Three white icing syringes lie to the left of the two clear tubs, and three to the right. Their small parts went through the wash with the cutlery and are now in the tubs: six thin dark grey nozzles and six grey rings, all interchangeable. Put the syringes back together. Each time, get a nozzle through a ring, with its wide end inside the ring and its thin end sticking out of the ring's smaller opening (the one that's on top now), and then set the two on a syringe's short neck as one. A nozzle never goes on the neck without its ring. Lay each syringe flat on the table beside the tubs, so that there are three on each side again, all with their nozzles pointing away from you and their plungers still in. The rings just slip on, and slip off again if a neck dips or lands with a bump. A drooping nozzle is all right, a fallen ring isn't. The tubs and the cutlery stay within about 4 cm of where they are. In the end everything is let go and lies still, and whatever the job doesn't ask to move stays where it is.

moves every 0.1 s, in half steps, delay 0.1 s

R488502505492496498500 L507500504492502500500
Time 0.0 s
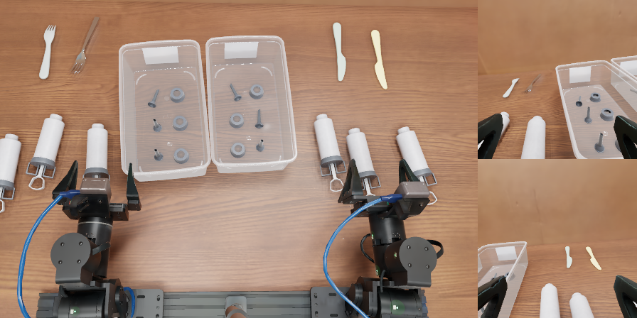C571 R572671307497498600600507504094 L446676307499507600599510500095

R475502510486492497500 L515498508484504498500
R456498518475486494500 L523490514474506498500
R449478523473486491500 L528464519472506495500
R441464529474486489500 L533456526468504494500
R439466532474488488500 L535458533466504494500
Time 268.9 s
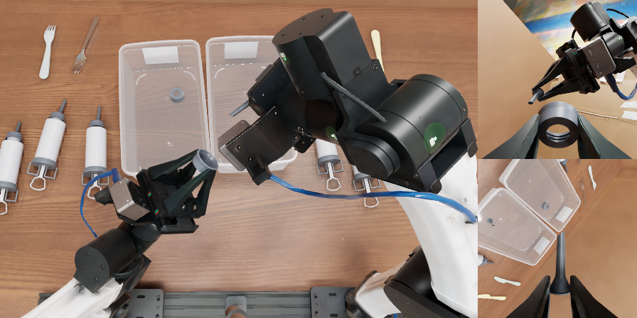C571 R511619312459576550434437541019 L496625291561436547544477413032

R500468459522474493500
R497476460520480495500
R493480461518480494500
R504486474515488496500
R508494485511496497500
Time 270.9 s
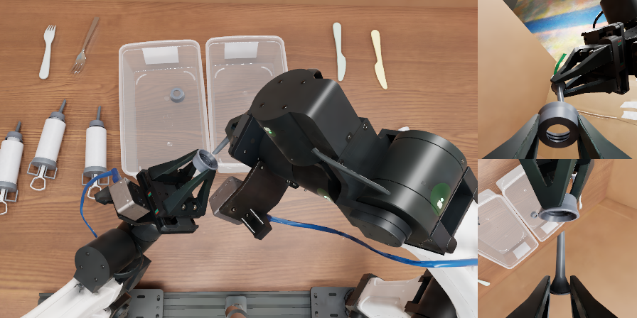C571 R505617300452571551425437517019 L496625291561436547544477413032

hold
hold
hold
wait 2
R495506497502500500500
R493510494501502502500
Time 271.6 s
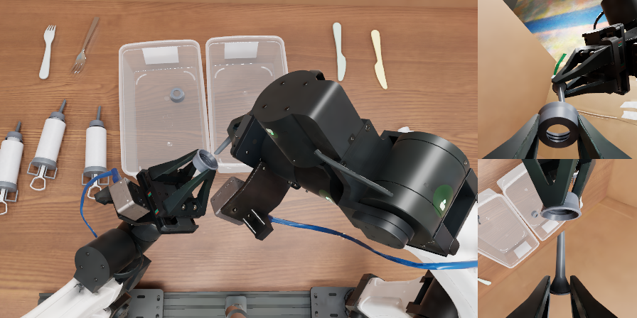C571 R505617300452571552425437517019 L496625291561436547544477413032

R492512492501504502500
R497506495
R495504497
R493506496
R489508493
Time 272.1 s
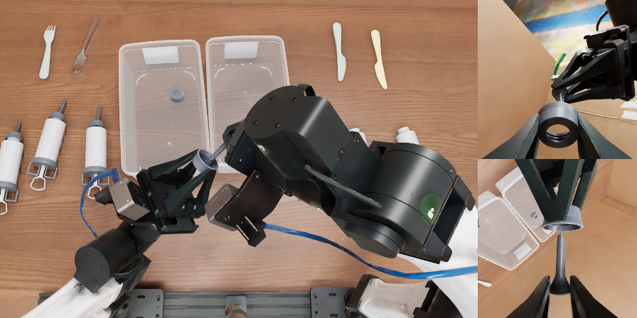C571 R503619298452570553425436518019 L496625291561436547544477413032

R495506497
hold
hold
hold
hold
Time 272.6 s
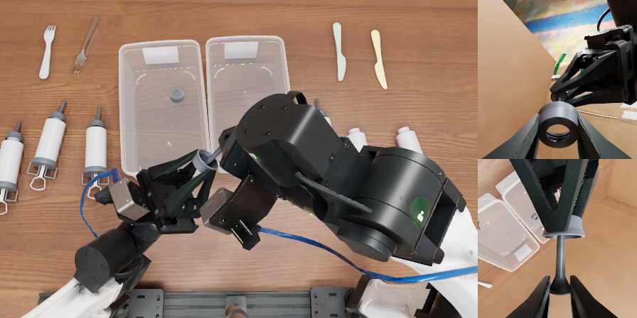C571 R502620298452570553425436518019 L496625291561436547544477413032

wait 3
R495502497498498500500
R493504494496494499500
R490504491494492499500
R486506488492492498500
R481510487494492499500
R474512488496492501500
R474516489496494501500
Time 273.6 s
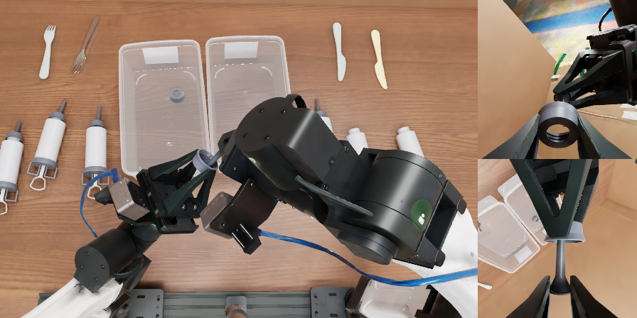C571 R502621296452571551425436517019 L496625291561436547544477413032

R480520491
R483518492
R482518487
R482518487
R486514490
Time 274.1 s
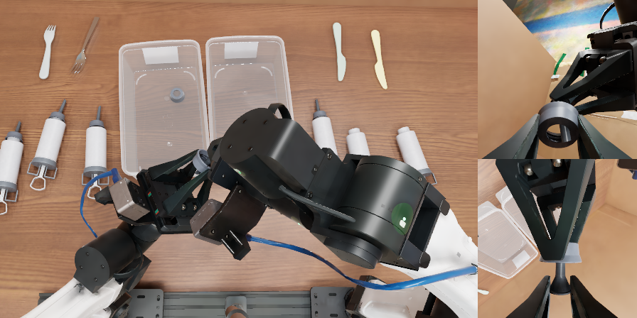C571 R498623295451571550425436516019 L496625291561436547543477413032

R491508494
R497504497
hold
hold
R498502500500500500526
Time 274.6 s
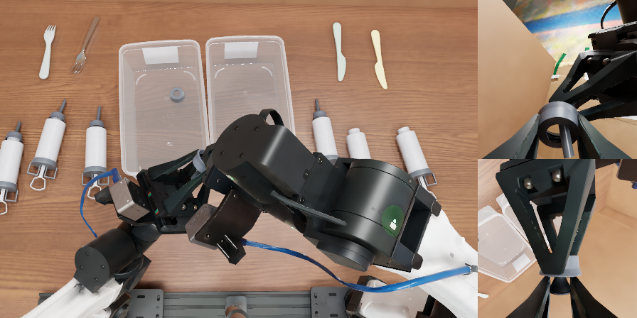C571 R497624294450572549425436516019 L496625291561436547543477413032

R498502500500500500526
R500502500500500500514
hold
hold
hold
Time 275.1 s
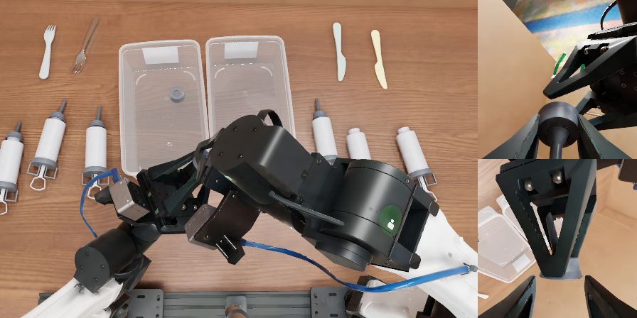C571 R497625293450572549425437517043 L496625291561436547543477413032

R512482486
R522468470
R533458473497508503500 L493484494503498497500
R538452487498514510500 L484468490506498491500
R546472507493526511500 L470442478513496482500
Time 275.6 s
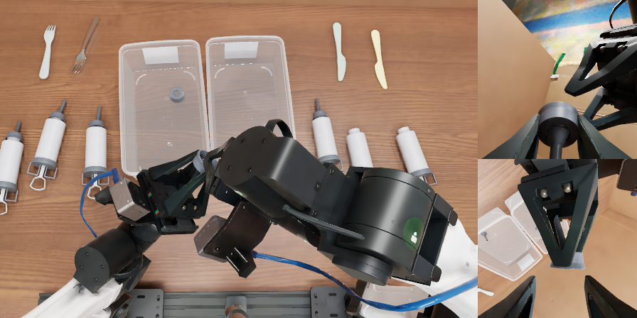C571 R501622289452574548424438518043 L496624291561436546543478412032

R552488517489532512500 L461428474514494477500
R543494517489528512500 L466442479511494480500
R544506521485532511500 L462446478510494478500
R546522523482534508500 L461444476510496476500
R538530522480530505500 L459444474510496476500
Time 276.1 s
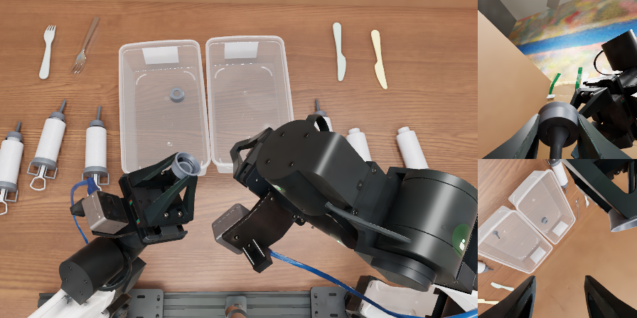C571 R509620292455573552433434534043 L490613285551424541543482412032

R538536520480530507500 L452440468512496474500
R542540521477534511500 L449440465512496474500
R533530516481528510500 L456450471510498478500
R531534518478530513506 L461458474507498479500
R536542523476534515506 L463464475507498481500
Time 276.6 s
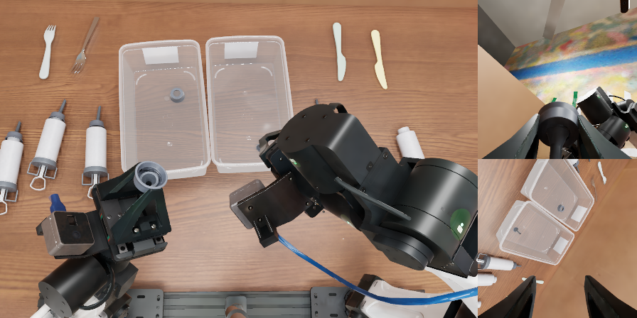C571 R519627296464577553445437555045 L481601278538414533542484411032

R543552527474542514505 L473476483503498486500
R543552525473542516500 L482486491502498490500
R542554523473544518500 L492494498
R544554523473544518500 L496496501
R542554523475544519500 L498498501
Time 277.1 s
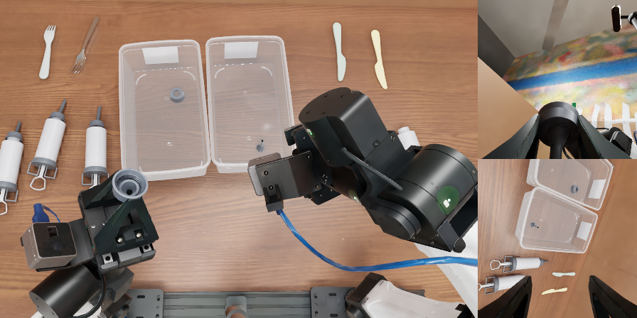C571 R529637302474582550468444576051 L478597275532410531542484410032

R542554523475544519500 L498498501
R542556523474544521506
R542556523474544521506
R540558520474544521505
R540558520476544521500
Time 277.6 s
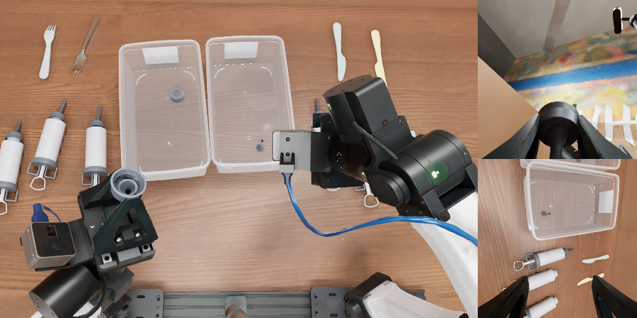C571 R540649307482587545500454589057 L477597275531410531541483410032

R540558520476544521500
R540558520476544521500
R540558520476544521500
R540562520476544521500
R540568522474544521506
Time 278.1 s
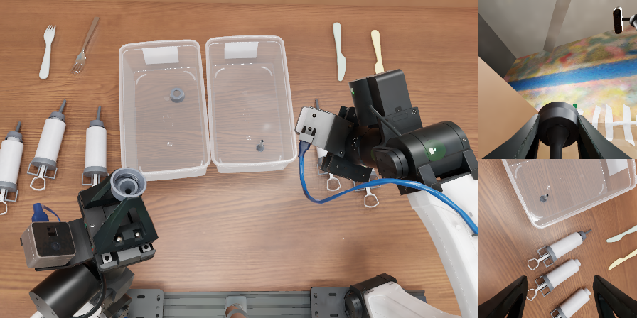C571 R550660311486591540532467589058 L477597275531410531541483411032

R540572522474546521506
R540572522474546521500
R540572520474546521500
R540572520474546522500
R542574521476546523500
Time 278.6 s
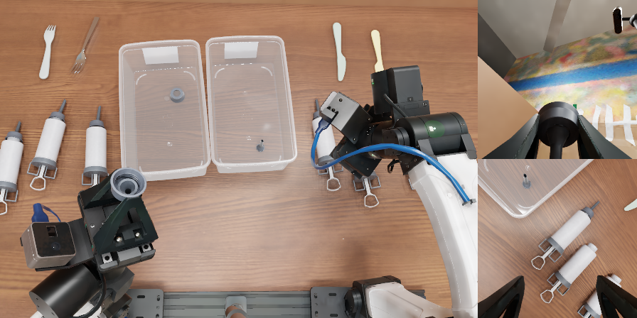C571 R560673316488594532561481577063 L477597275531410531542483411032

R543572519476546523500
R541572518476546523500
R541574518478546523500
R541574516478548523500
R542574512478548523500
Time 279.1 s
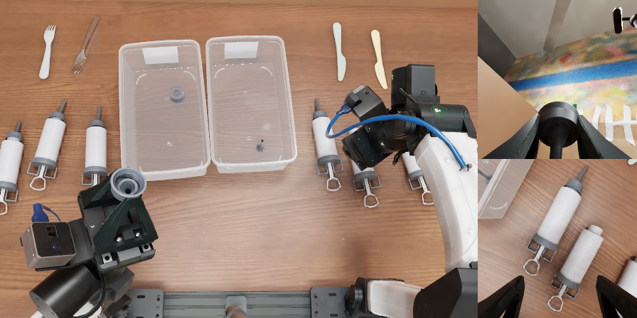C571 R570686320487596525584497555063 L477597275531410531542483411032

R538568513480544524500
R527554509483534519500
R519546505486528517500
R517542506488524516500
R517542504488522516500
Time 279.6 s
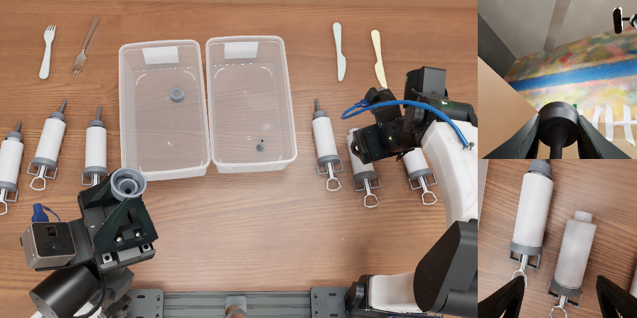C571 R578696322485597521594508532063 L477597275531410531542483411032

R514540501488520516500
R510532500490516514500
R508528502491514512500
R506528501491512510500
R508528502491512510500
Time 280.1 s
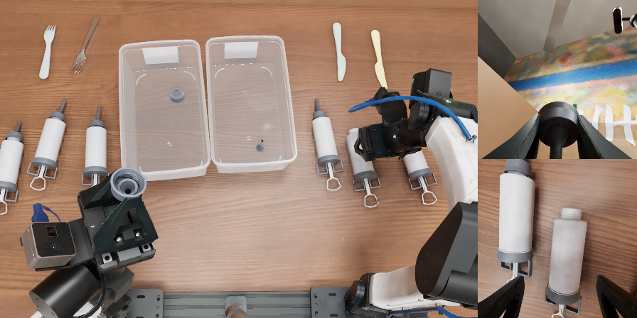C571 R581700323483597519597513521063 L477597275531410531542483411032

R510528502491512510500
R510528502493512511500
R506522501494508509500
R500518498494504509500
R499516498494502509500
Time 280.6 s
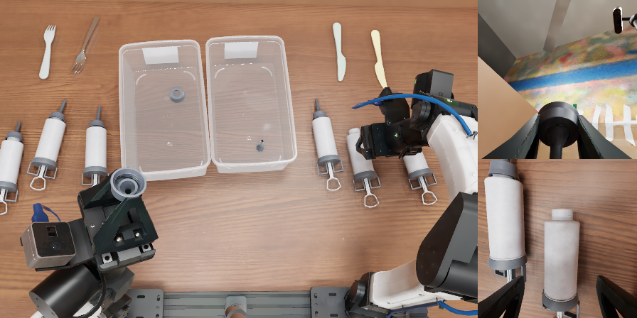C571 R582702324483597519598514515063 L477597275531410531542483411032

R499516498494502509500
R499514498494502509500
R500514498494502507500
R500510498497502505500
hold
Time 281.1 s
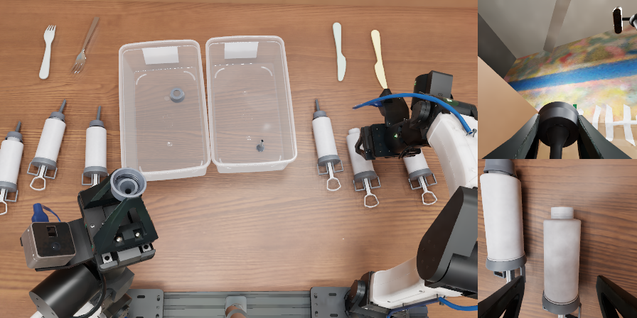C571 R582704324481597517598517514063 L477597275531410531542483411032

hold
hold
hold
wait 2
R498522500
R497542497500504500500
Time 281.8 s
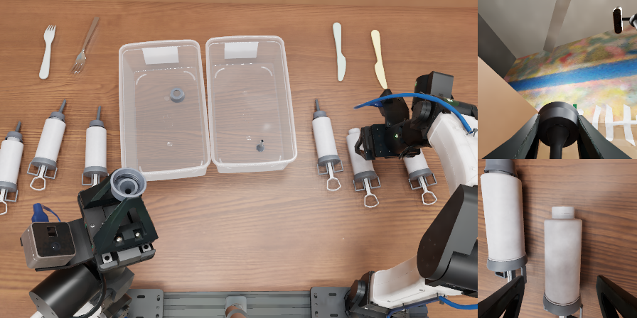C571 R582704324479596517597518514063 L477597275531410531542483411032

R491558496
R487562495
R484556500
R483552502
R484536498
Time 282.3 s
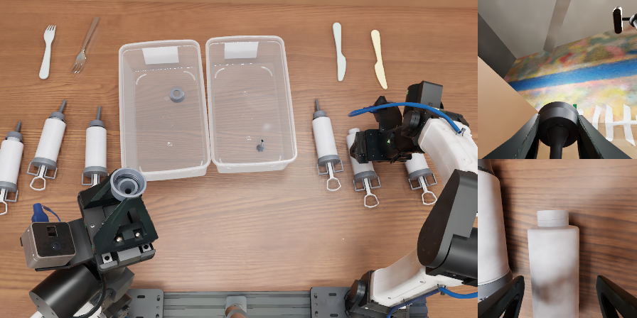C571 R582714325480596518598519510063 L477597275531410531542483411032

R487520495
R491508496499496498494
R492506498500496498494
R492506498500496498488
R492506498500496498488
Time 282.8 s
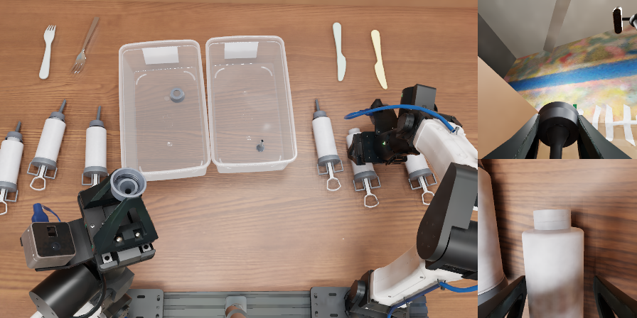C571 R581717325479596517598519510056 L477597275531410531542483411032

R493504496500496498488
R497502497500498498488
R500500500500500498488
R500500500500500498488
R500500500500500498494
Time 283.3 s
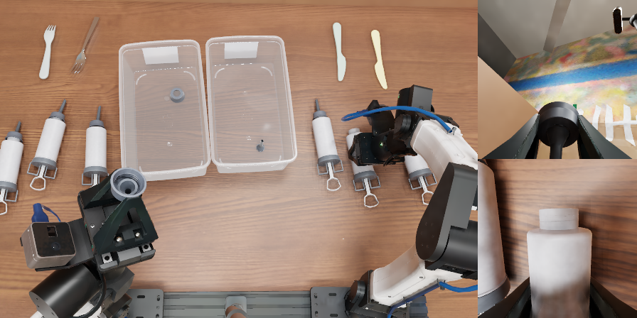C571 R580718325479596517598519511043 L477597275531410531542483411032

R500500500500500498494
R503480495500500500494 L503508505497500505500
R508460492500500500504 L508514510496500509500
R513432489 L515526516492498515500
R521404497507500498500 L521540522490496522500
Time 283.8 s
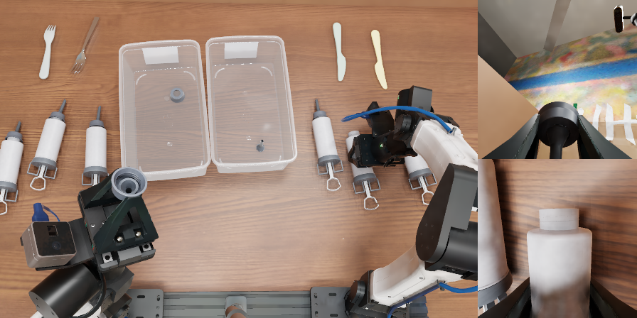C571 R580717321478597512597521510043 L478598276532411532542483411032

R526402519515498496500 L520540519490498522500
R522398528529494493500 L527558525489496530500
R509400521532488493500 L537578536485496537500
R505418514526490494500 L532568528486496532500
R491428518532484495500 L532572528488498534500
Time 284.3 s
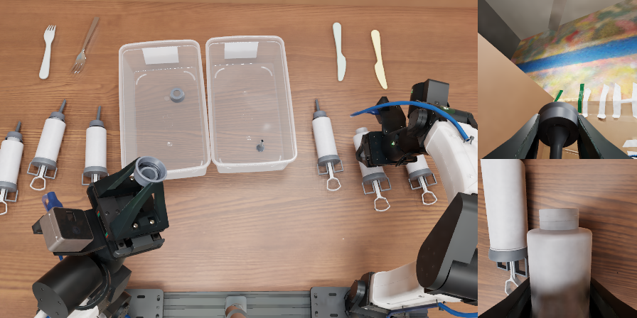C571 R580704320479596516597518514043 L483604282545420541547482414032

R479434520538480495500 L533578533487496538500
R482446516533482498500 L526570529488496532500
R469450509533478500500 L528574529487496536500
R460458511535474498500 L529582534486496540500
R464464506529478499500 L522570526490496533500
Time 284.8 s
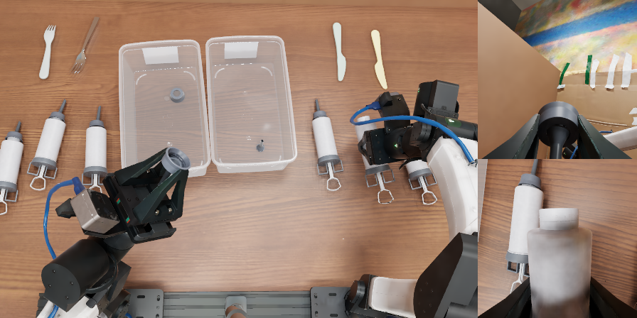C571 R578696323481592533596511525043 L488615288559436549553484416032

R461458507531476499500 L522572526490498535500
R460460511535474498500 L526588537484498541500
R466464506529478499500 L520572529488498534500
R462462505531476499500 L518570527490500535500
R458462510536474496500 L519574531489500538500
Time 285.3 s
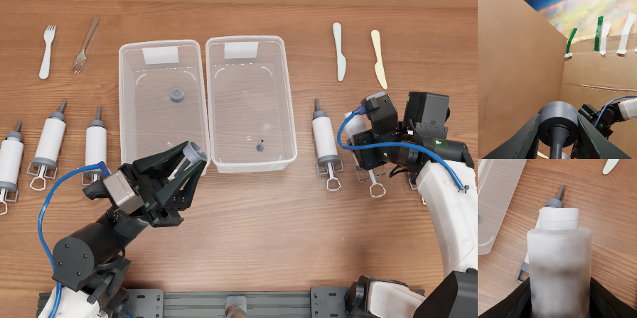C571 R572692325478585548592502539043 L493627295570455556557488419032

R464466506529478499500 L515558524490500531500
R462464503529478499500 L513548524494502532500
R459462507536474496500 L512548528493502535500
R449458508542470496500 L512556534490502541500
R445458505542468496500 L514566534490504543500
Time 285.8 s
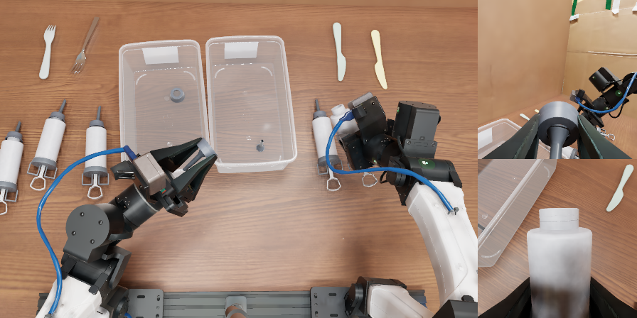C571 R565689328473574562586489551043 L497642302578481560559490420032

R444460503542468496500 L511554530492506541500
R444460501543468494500 L508548527492506539500
R444460501543468494500 L503530521498506533500
R445460499543468494500 L500520516502506525500
R445460497541468493500 L497512512504504517500
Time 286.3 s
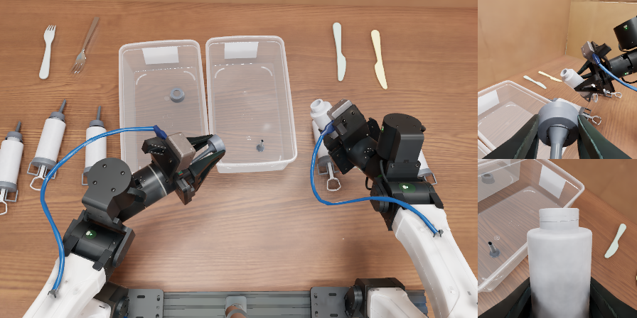C571 R554683331462554575574470560043 L500656309581511558559494419032

R445462497541468491500 L496506507503504511500
R443460496543468492500 L495500503505502505500
R442462494543470492500 L496498501
R441468490541470491500 L496498501
R441474490539470491500 L496498501
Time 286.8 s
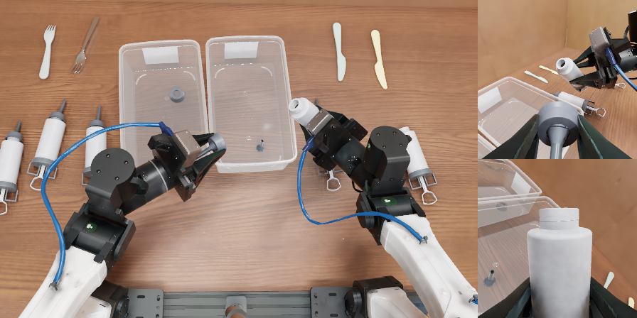C571 R543676332449532580561448560043 L500658310581516557557499418032

R439480489537470491500 L496498501
R435480486537472491500 L496498501
R431478481540472489500
R429478479538474489500
R452488486525482492500
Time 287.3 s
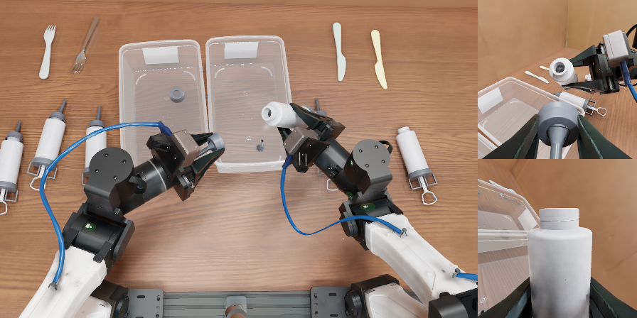C571 R529670330435510575548429552043 L499657310581515557557499418032

R458490486518488492500
R461488484514492495500
R461484482514494495500
R471486491513498497500
R481486495511502497500
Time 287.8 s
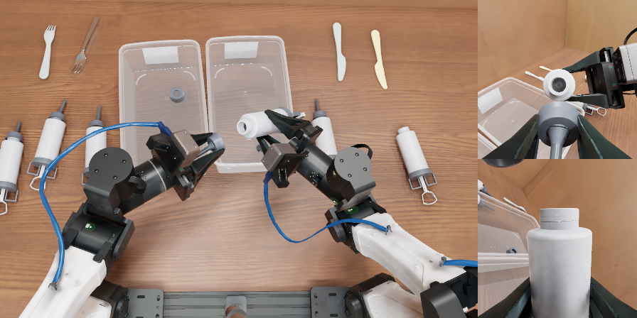C571 R518667325427504568540423549043 L499657310581515556557499418032

R486490497505504497500
R490492498503506497500
R492488498504506499500
R494480499506506499500
R495480497506506501500
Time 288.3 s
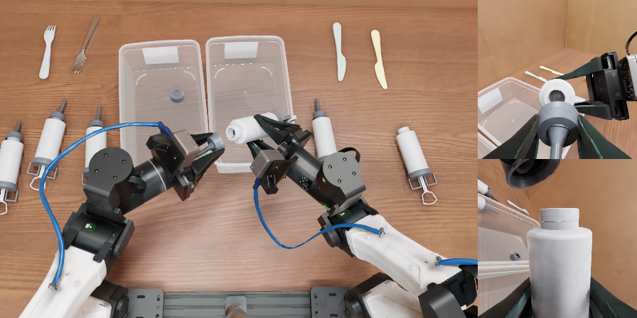C571 R513668323426505567539421548043 L499657310581515556557499418032

R495478497506506501500
R500476500506506501500
R505478503506504501500
R507478504506504501500
R507478504508504502500
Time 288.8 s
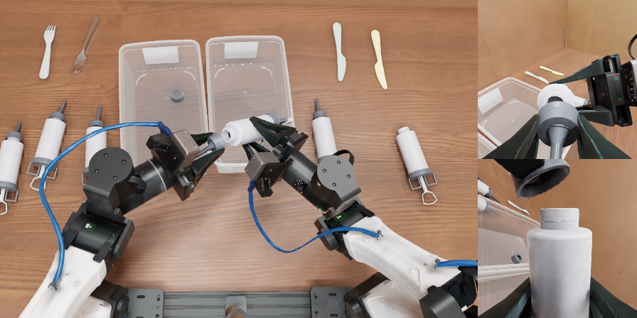C571 R512668322427505568539421548043 L499657310581515556557499418032

R507478504508504502500
R507478504506504501500
R505480503506502501500
R503486503
R499492504
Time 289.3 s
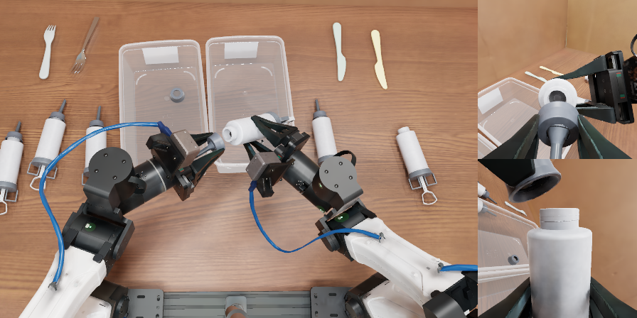C571 R512666322427504568540421546043 L499657310581515556557499418032

R500494502
R500494502
R500494502
R500494502
R500494502
R500494502
R498494501
R498494501
R498494501
R498494500500500502500
R499496498499500506500
R489496493
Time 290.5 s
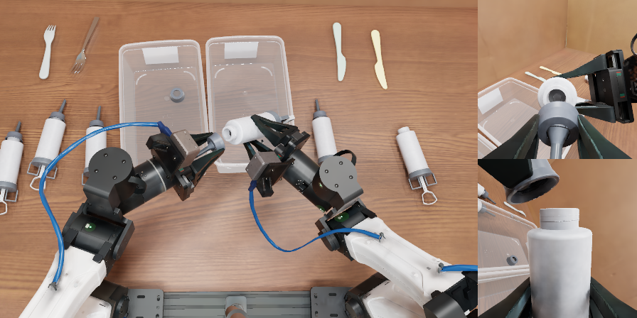C571 R512666322427503568539420546043 L499657310581515556557499418032

R482496487
R481500487
R482498487
R489498493
R493500494
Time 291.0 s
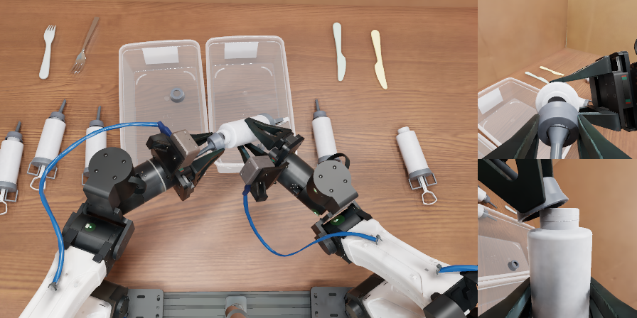C571 R509665320427502568540420545043 L499657310581515557557499418032

R491502494
R492504492
R490508489
R488512489
R489516487
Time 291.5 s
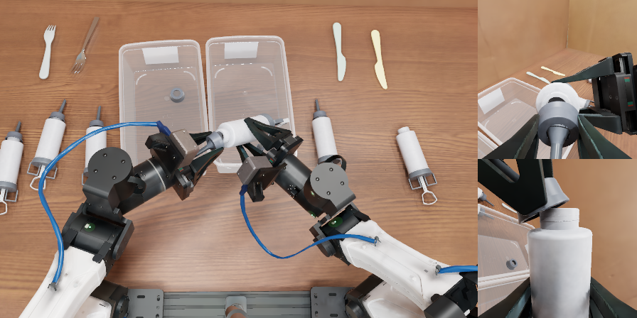C571 R509665320429502570541420544043 L499657310581515557558500419032

R489522487496496501500 L503504497
R489530485494496501500 L503508497
R489530485492494500500 L503510497
R490530483492494500500 L503510497
R490530483492494500500 L503508497
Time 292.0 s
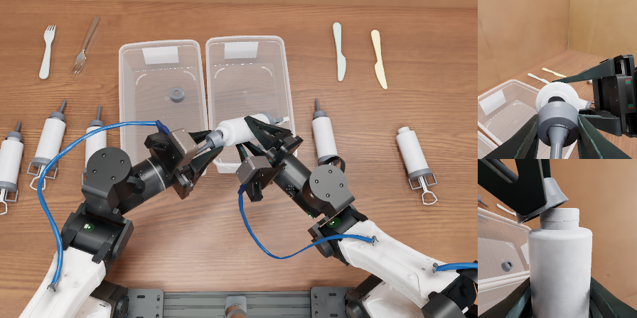C571 R509664321430499571543420541043 L499656311580514558558500419032

R490530483490494498500 L503508497
R489530485490492498500 L503508497
R489530485490492500500 L503508497
R489528485492492498500 L503508497
R491524486494494499500 L500506498
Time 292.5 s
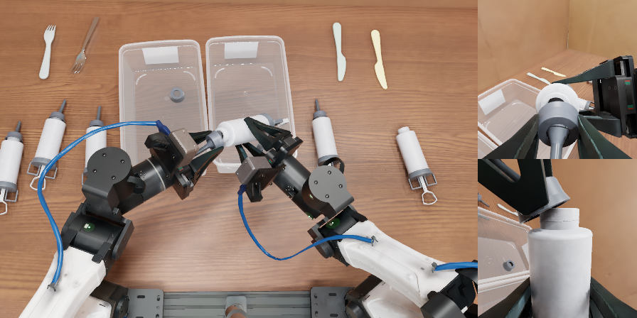C571 R509665320430500571543421543043 L499656311581515557558500419032

R492516490497494497500 L500504500
R495508495
R499506498
R499504498
R499504498
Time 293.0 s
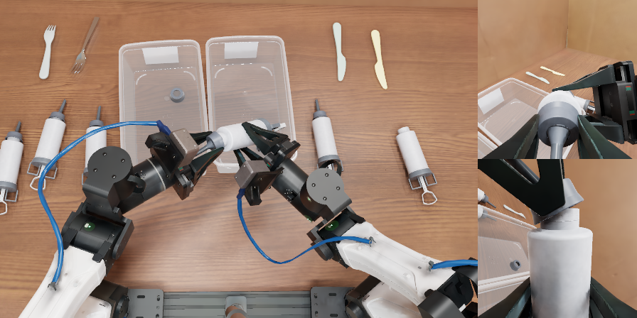C571 R508667319429502570542421545043 L499657310581515557558499418032

R499504498
R499504498
R499504498
hold
hold
hold
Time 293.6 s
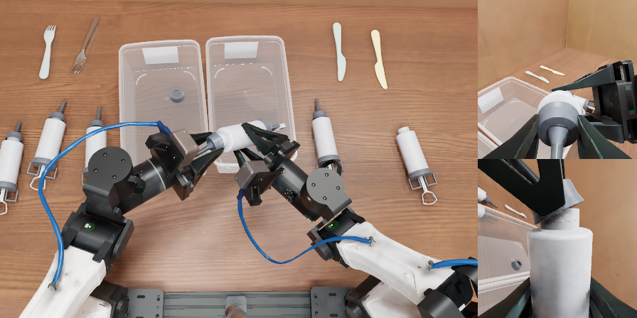C571 R508667319428502570542421545043 L499657310581516557557499418032

R500496500506498491500
R500492502512496484500
R501484502518496476500 L500496502
R501470504525494473500 L500486502
R501466506529494472500 L500484502
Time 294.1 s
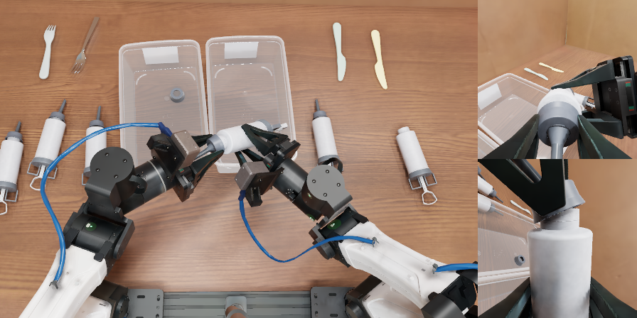C571 R508668319427507568535418545043 L499659310581517556557498418032

R501464506531494473500 L498484501
R499464506531494473500 L497484503
R497462505529494472500 L497484503
R497462505529496474500 L500484502
R497462503527496476500 L500484502
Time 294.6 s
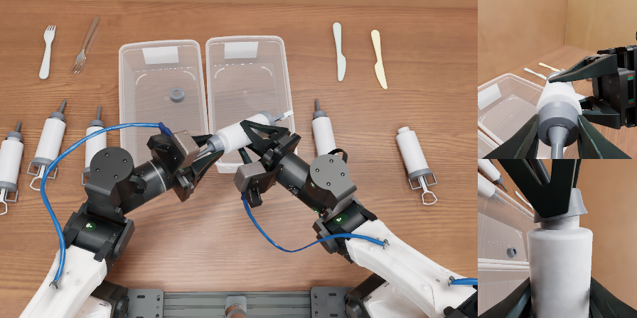C571 R508665319426511566518409536043 L499659310581517556557498418032

R499464504524498479500 L499486504
R501466506523500481500 L499488504
R506474510517502490500 L500488502
R511478513511504498500 L500490502
R512482511508504500500 L499490504
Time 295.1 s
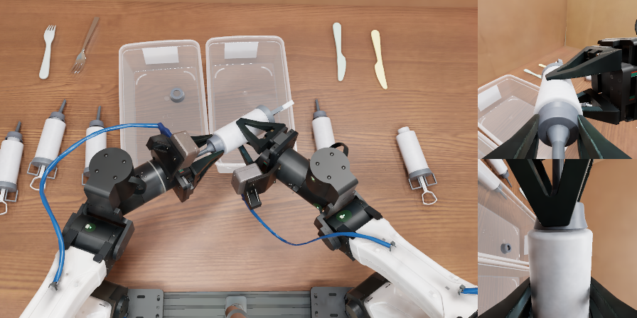C571 R507663319424513564507404529043 L499659310581516556557498418032

R510484511506504499500 L499492504
R510486511504506499500 L499496504
R510488511504506499500 L500496502
R510488511504506499500
R510488511504506499500 L500496502
R510490511504506499500 L500498502
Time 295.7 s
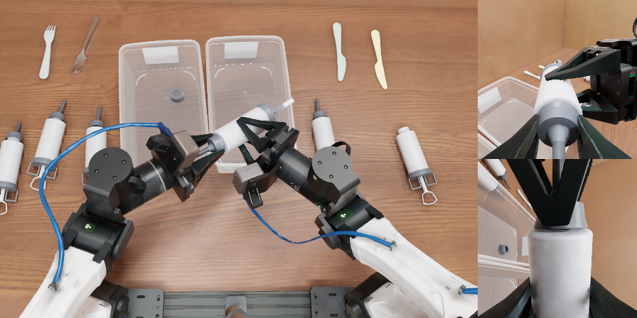C571 R508661319424512563508404527043 L499657310582516556557499418032

R506492508504506499500
R505496505 L498504501
R507496506 L498504501
R506496508 L500504502
R505496505
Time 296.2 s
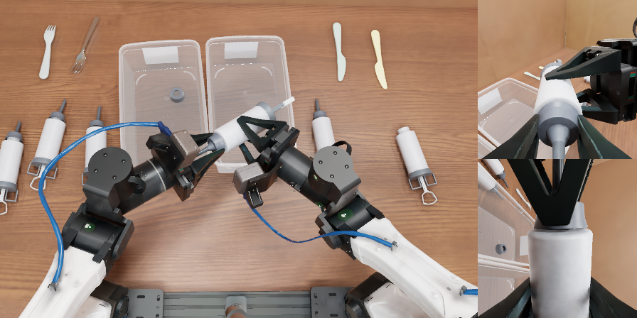C571 R508661319424511564507404526043 L499657310582515556557499418032

R505498505 L500504500
R505498505 L500504500
R503498503 L500504500
L500504500
L500504498
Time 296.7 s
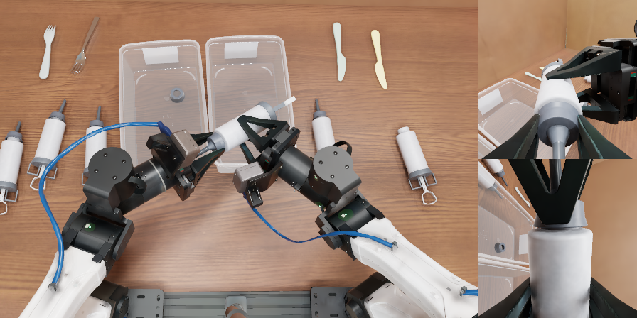C571 R508660320424511564507404525043 L499657310581515556557500418032

L500504498
L500504498
L500504498
L500504498
L500504498498502501529
L500504498498502501529
